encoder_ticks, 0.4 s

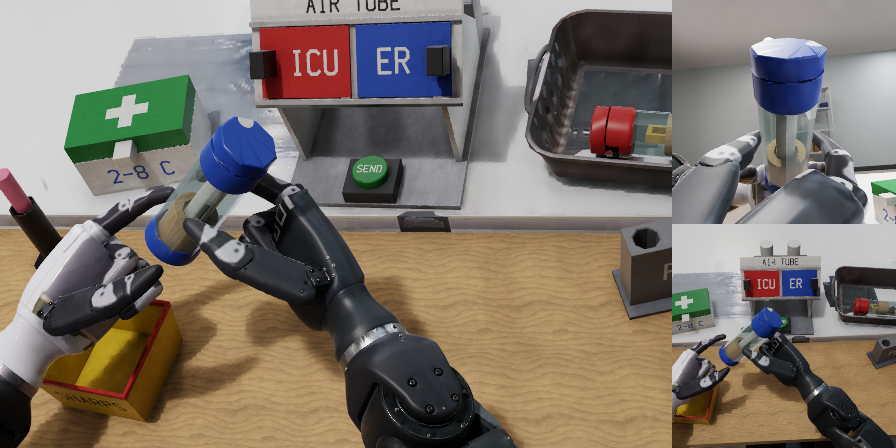R joints -27 -4 38 8 42 -3 -2, 417 104 185, -5 86 50, 99 10 -8, 41, tips 8 88 167, 8 148 177, -5 102 119, -25 104 120, -43 106 119. L joints -12 35 -28 -5 -38 -9 3, 412 146 147, 20 -94 26, 98 20 -4, 67, tips -18 76 167, -19 160 176, -2 100 118, 18 103 120, 36 106 119. Camera 18 -210 693, 58 31 -76, 22 -95 -22
1740,2002,2475,2140,2523,2010,2025,41,8,88,167,8,148,177,-5,102,119,-25,104,120,-43,106,119,1915,2448,1731,1986,1619,1947,2078,67,-18,76,167,-19,160,176,-2,100,118,18,103,120,36,106,119

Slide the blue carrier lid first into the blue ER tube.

1740,2002,2475,2140,2523,2010,2025,0,8,88,167,8,148,177,-5,102,119,-25,104,120,-43,106,119,1910,2431,1727,1971,1637,1967,2095,67,-18,76,167,-19,160,176,-2,100,118,18,103,120,36,106,119
